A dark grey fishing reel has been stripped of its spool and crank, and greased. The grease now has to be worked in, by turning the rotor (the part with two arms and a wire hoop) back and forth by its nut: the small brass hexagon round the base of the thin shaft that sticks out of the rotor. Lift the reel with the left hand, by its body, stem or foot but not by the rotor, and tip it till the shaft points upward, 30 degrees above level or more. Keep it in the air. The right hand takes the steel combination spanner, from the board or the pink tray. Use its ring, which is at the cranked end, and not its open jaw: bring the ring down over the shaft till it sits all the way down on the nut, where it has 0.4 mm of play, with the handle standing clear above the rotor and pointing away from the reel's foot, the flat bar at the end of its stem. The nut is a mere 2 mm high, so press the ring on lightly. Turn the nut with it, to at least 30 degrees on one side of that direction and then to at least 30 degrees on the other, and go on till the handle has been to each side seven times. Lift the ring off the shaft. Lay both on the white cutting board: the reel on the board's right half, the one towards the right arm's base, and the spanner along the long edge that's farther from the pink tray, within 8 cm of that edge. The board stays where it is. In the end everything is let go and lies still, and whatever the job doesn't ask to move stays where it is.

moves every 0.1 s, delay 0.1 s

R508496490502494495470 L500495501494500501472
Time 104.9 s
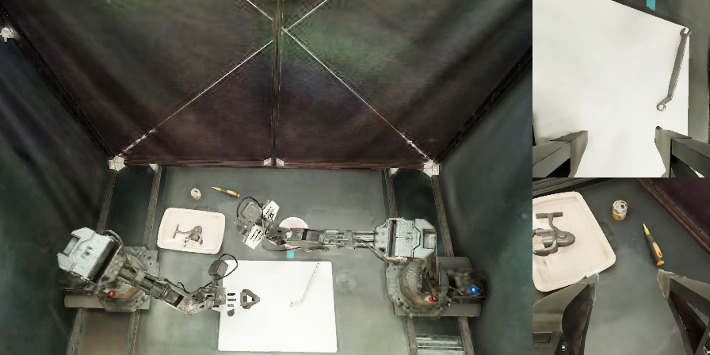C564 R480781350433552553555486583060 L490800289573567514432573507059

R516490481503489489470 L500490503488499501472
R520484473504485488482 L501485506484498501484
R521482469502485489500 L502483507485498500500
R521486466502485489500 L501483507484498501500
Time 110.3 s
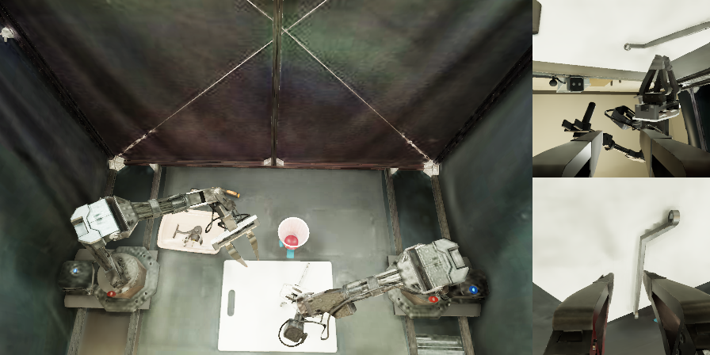C564 R527801291494597523410485541030 L491772310548550428414511450032

R492505504
R496509505
R498511505
R498510505
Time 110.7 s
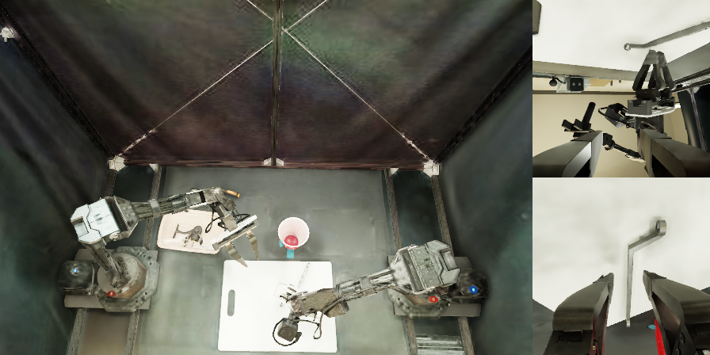C564 R524803291494597522410486541030 L491772310548550428414511450032

R500509505
R501509506
R502509506
R503510506
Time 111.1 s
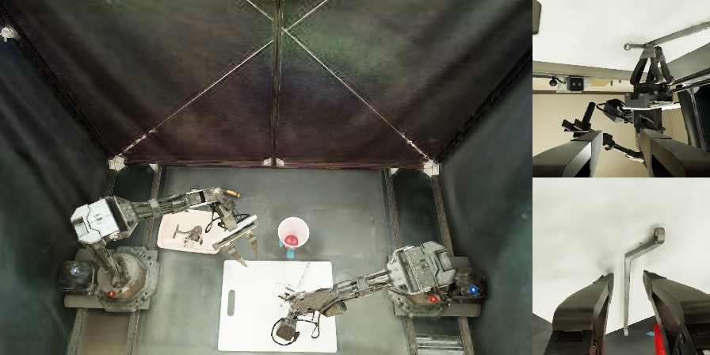C564 R523805291493598521410485541030 L491772310548550428414511450032

R503508506
R505506505
R505504506
R505503505
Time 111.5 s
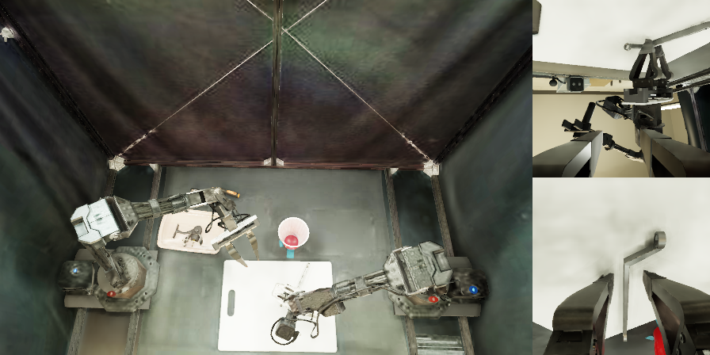C564 R522807292493597521410485541030 L491772310548550428414511450032

R505503505
R505503505
R503502504
R502501502
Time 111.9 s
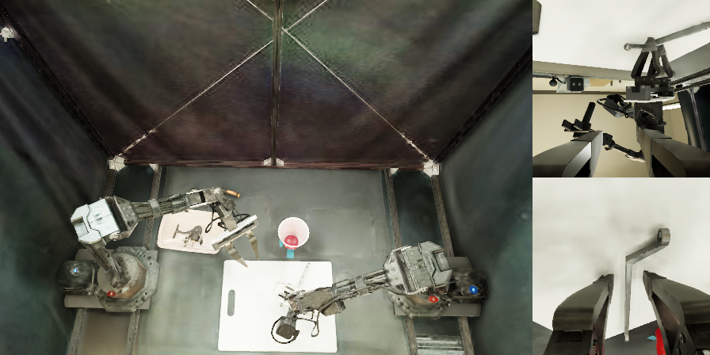C564 R523808292494598521410485541030 L491772310548550428414511450032

hold
hold
hold
hold
R500499500499500500470
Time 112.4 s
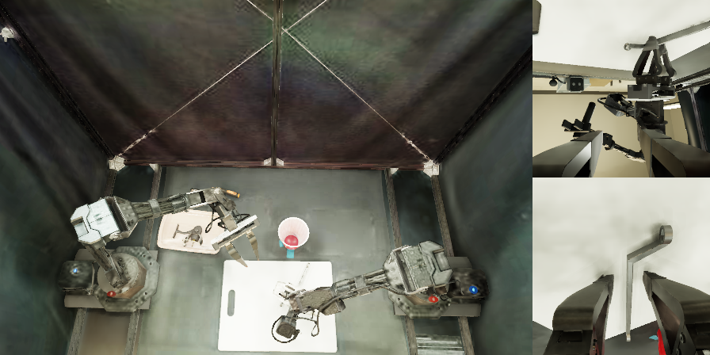C564 R524808293495598521410486542030 L491772310548550428414511450032

R500499500499500500470
R500499500500500500483
hold
hold
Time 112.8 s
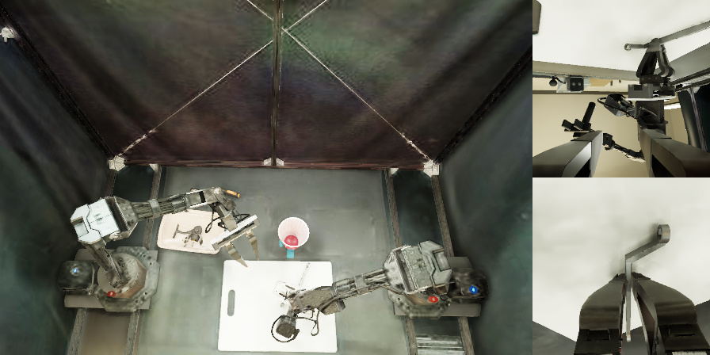C564 R524808293495598521411486543005 L491772310548550428414511450032

hold
R498489499502496499496 L500500500500500500506
R497480498504492498496 L500500500500500500506
R492475497508486498496
R486474494510482498496
R484477490511479497496
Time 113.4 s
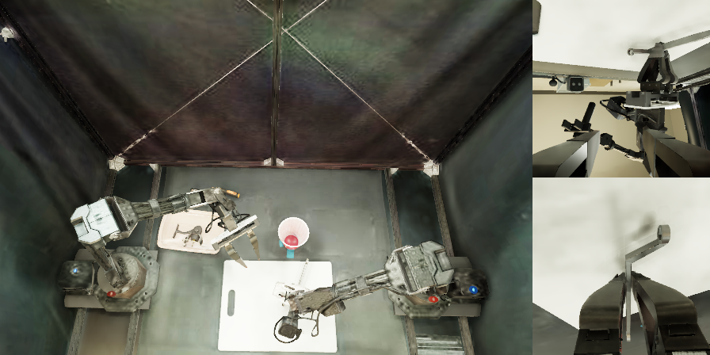C564 R524804294497596527406488532005 L491772310548550428414511450037

R484479491512479497496
R483483491512480496496
R483486491512480496496
R483486491512480496496
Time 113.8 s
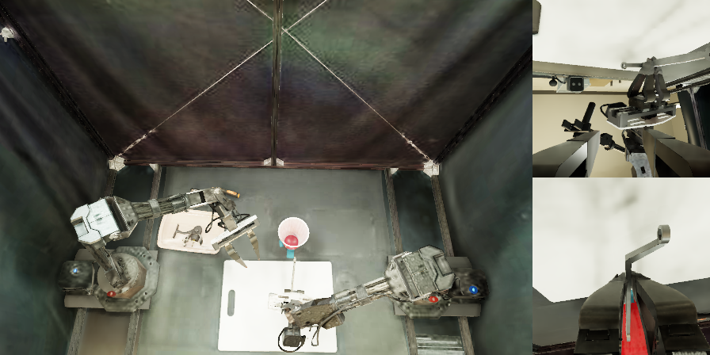C564 R519797292494592538401490506005 L491772310548550428414511450037

R482486490512479496496
R482487490512480495496
R481488490513480496496
R481487490513480496496
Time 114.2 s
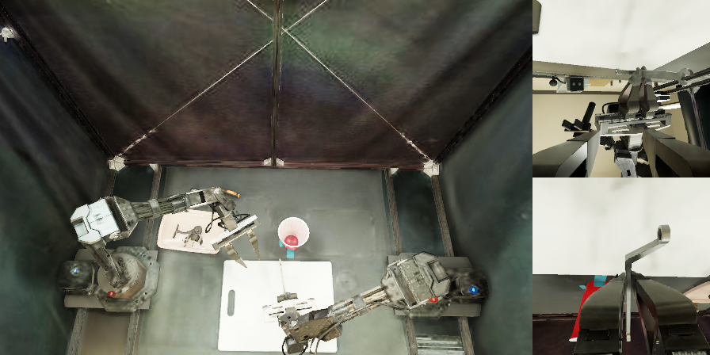C564 R514793290489587548402498481005 L490772310548550428414511450037

R481487489512479496496
R481487490512479496496 L502502497
R481487490512480496496 L504504494
R487491492508487497496 L507507490
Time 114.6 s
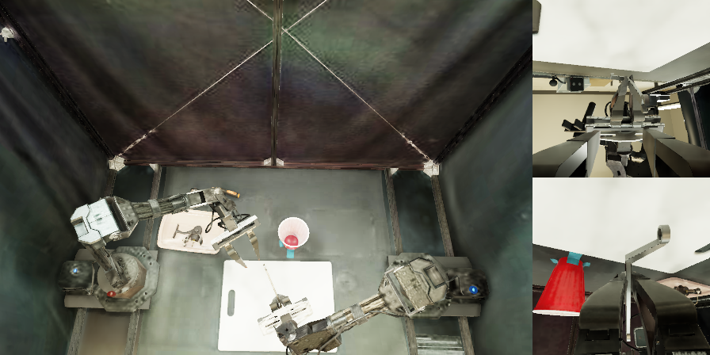C564 R508789288481580556410508458005 L491772309548550428414511450037

R492495494504494499496 L509510487
R495497496502497501496 L509513486
R496497496 L507514487
R497498496 L506513490
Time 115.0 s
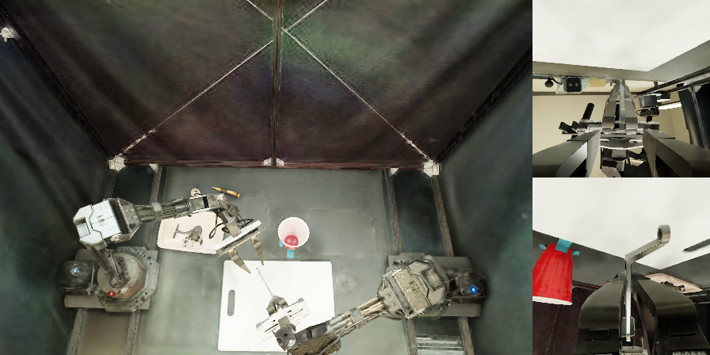C564 R506788287478578558413512452005 L494773305549550428414513451037

R498498496 L504513492
R498499497 L503512493
R498499498 L502512493
L502511493
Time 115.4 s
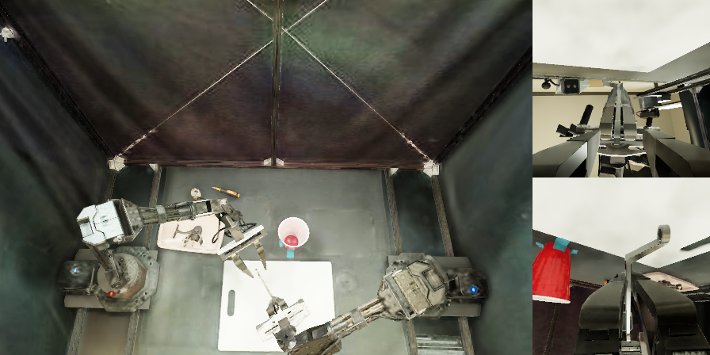C564 R506787286477578559414512450005 L496775303549550428414513451037

L503511493
L501510495
L500508497
L499508499
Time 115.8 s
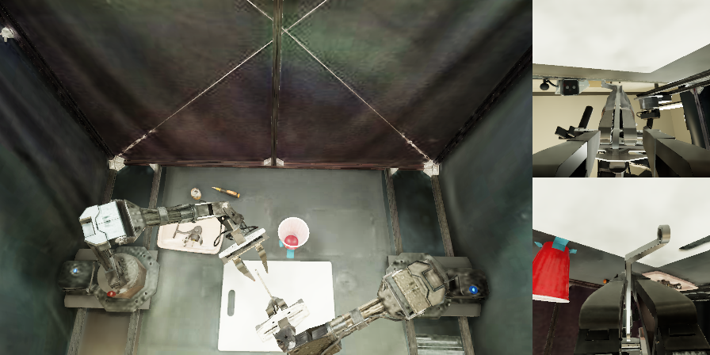C564 R506787286477577559414512450005 L497776301549550428414513451037

L499507499
L499507499
L499507499
L499505499
L499503499
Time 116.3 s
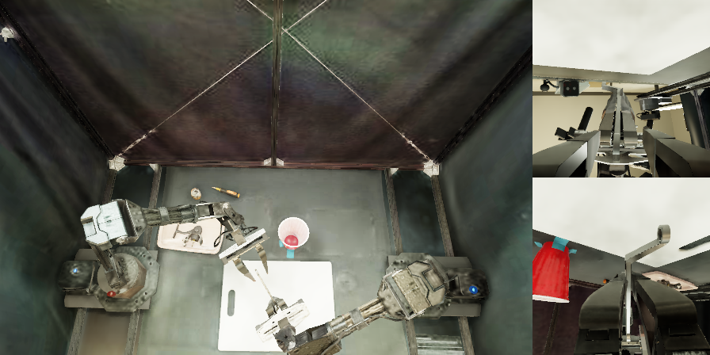C564 R506787286477577559414512450005 L497777301548550428414512450037

hold
hold
hold
L500500500500500500462
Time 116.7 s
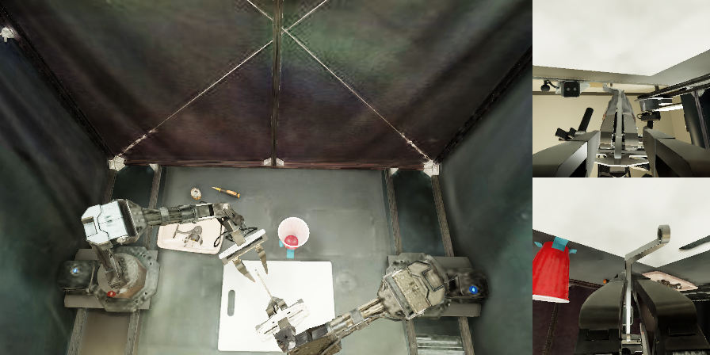C564 R506787286477577559414512450005 L496778301548550428414511450037

L500500500500500500462
L500501500500500500476
L501500500500500500495
L501500501500500500495
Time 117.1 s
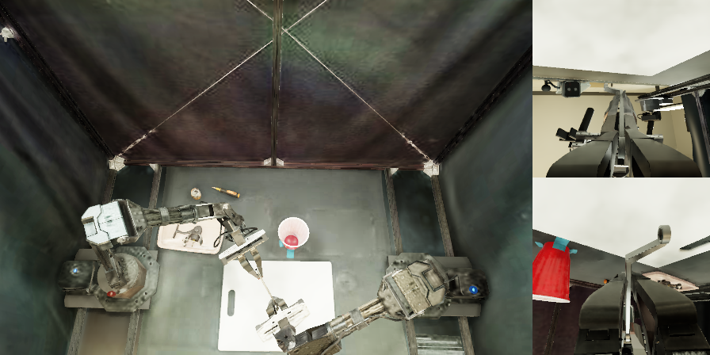C564 R506787286477578559414512451005 L496778300548550428414511451005

L501500501500500500495
R500500500500500500528
R500499500500500500528
R500500500500500500520
L501498501
L501498501
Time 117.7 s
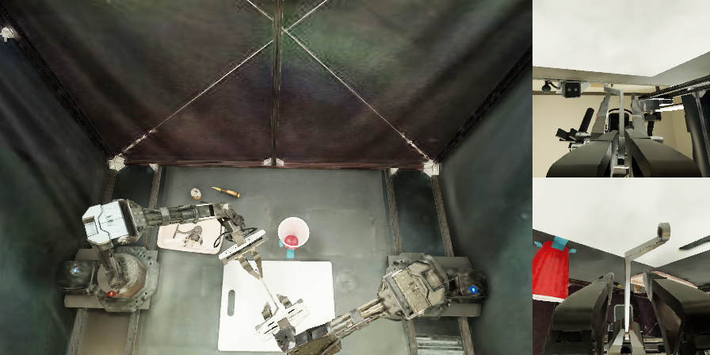C564 R506787286476577559414512450031 L496778300548550428414511451005

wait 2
L501498500509509486495
R501500501 L500499500518518473495
R502500502500499499500 L500499500522523466495
R502499502 L501498501523524465495
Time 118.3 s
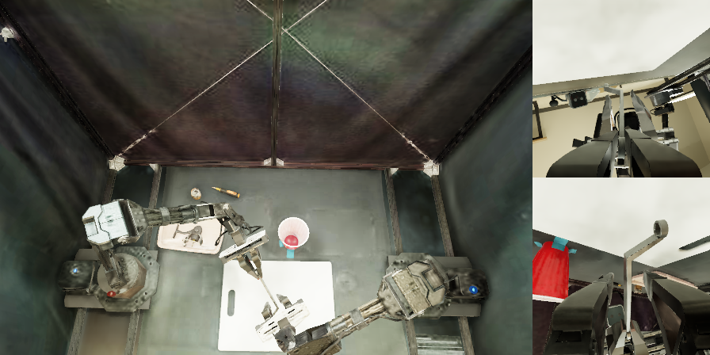C564 R506787286477577559414512450031 L496778300548550428413535467005

R502499502 L501499500523524465495
R502499503 L500499499523524465495
R503499504500499499500 L500499500524524464495
R504500504 L500499499524525464495
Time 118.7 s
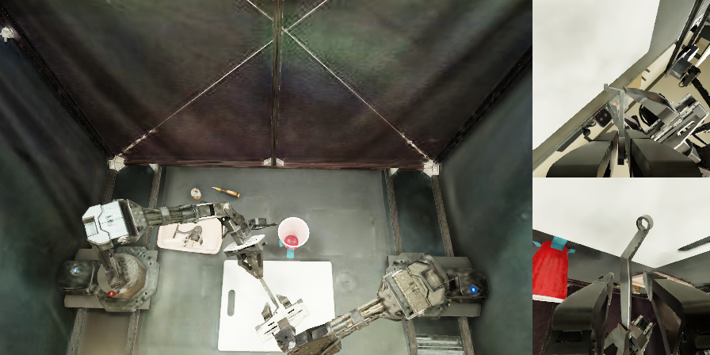C564 R506788286476578558415512449031 L497778301548549427435575508005

R504500505500498499500 L501499499524525465495
R504498504 L502497499523524464495
R503497505 L501497499515516477495
R502498504 L501497499506506490495
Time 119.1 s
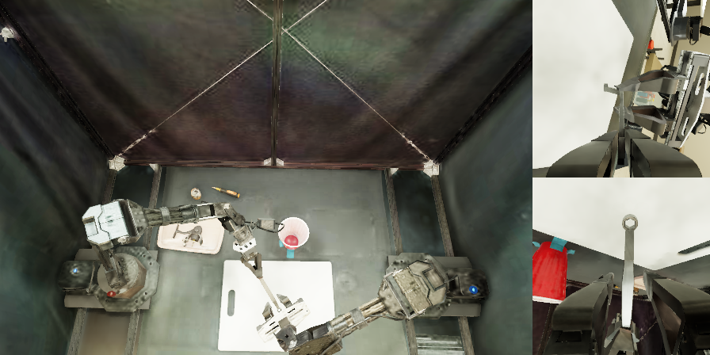C564 R506788286476578558416513447031 L497778300548549427479587545005

R502497503 L501497499502502497495
R502497504 L501497499501501497495
R502498503 L500497498501501497495
R501499502 L500497498
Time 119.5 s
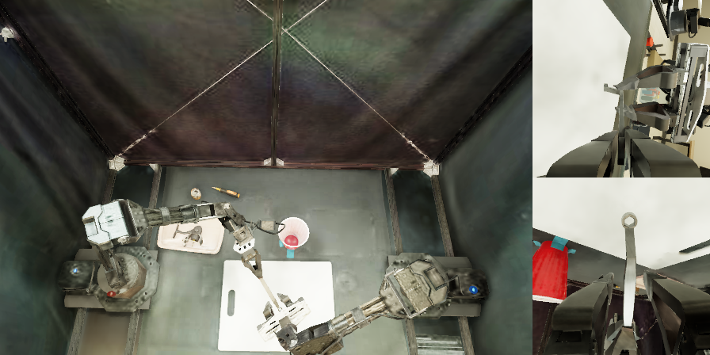C564 R506788287476578558416513447031 L497777300548549427484586548005

hold
L499498499
L499498499
L499498499
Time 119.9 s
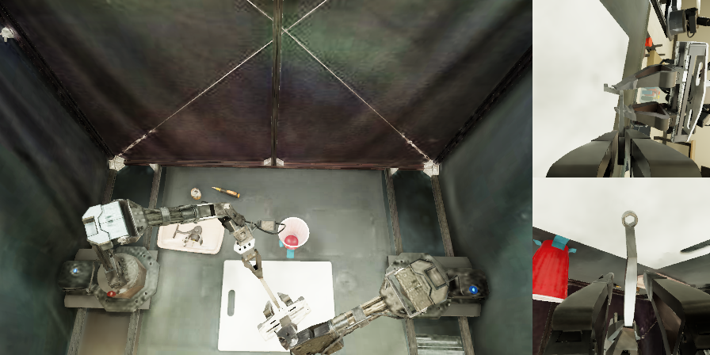C564 R507788287476578558416513447031 L497777300548549427485586548005

hold
hold
hold
hold
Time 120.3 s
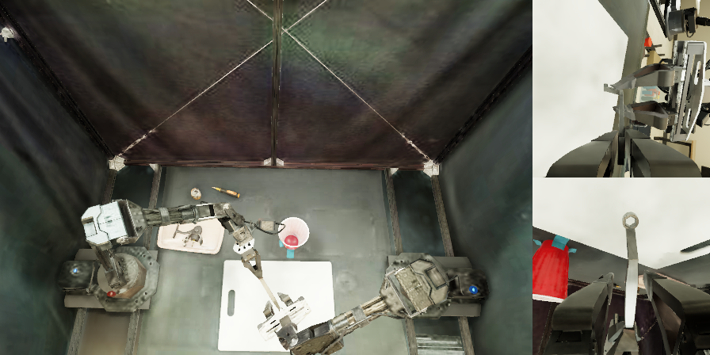C564 R507788287476578558416513447031 L497777300548549427485586548005

hold
R498502500499500502500
R496504500498501504500
R497503500499501503493
R499502500499501502493
R500501501499501501495
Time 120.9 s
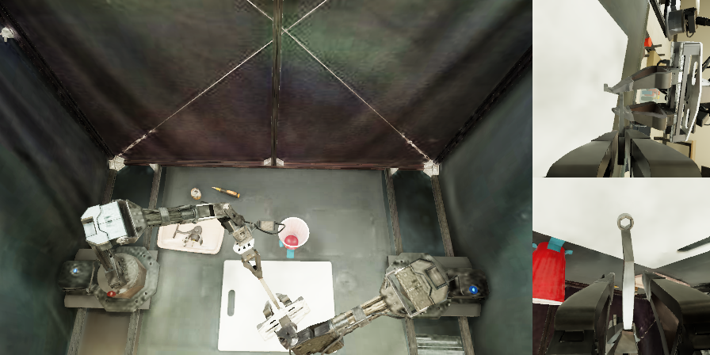C564 R506788287474578557416510447027 L497777300548549427486586548005

hold
hold
hold
R501500501500501500476
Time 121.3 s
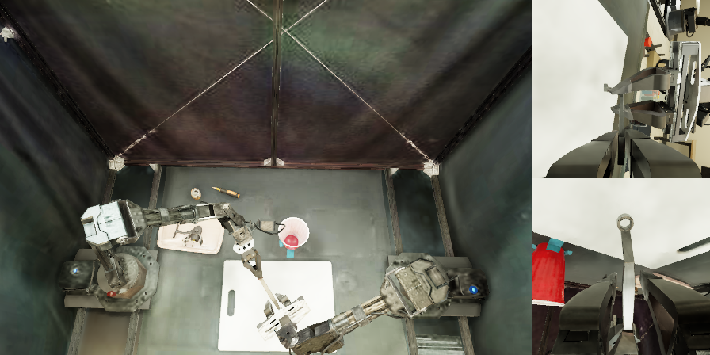C564 R506789287473578556416510447024 L497777300548549427486586548005

R500500500500501500476
R500500500500501500489
R500500500500501500490
R500500500500501500490
R500500500500501500490
L500500500500500501522
L500500500500500501522
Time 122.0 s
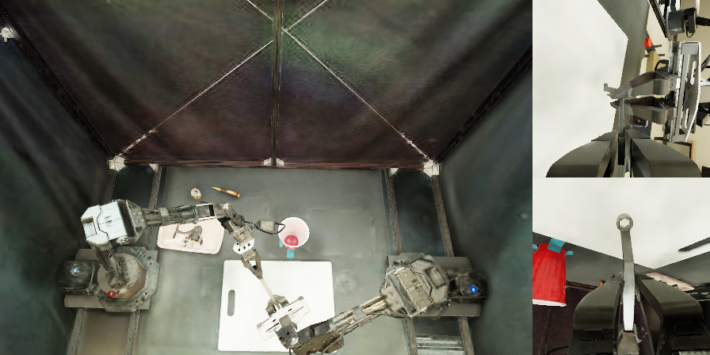C564 R506789287474578557415510448010 L497777300548549427486586548008

L500500500500500501516
R498500499
R498500499
R498500499
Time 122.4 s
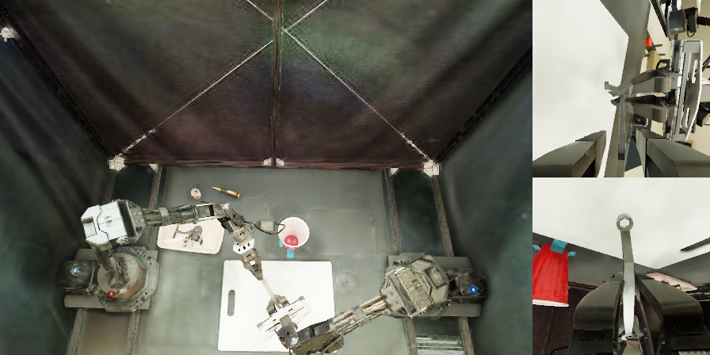C564 R506788287475578557415510449010 L497777300548549427485586548026

hold
L497496507
L493491512
L488484523
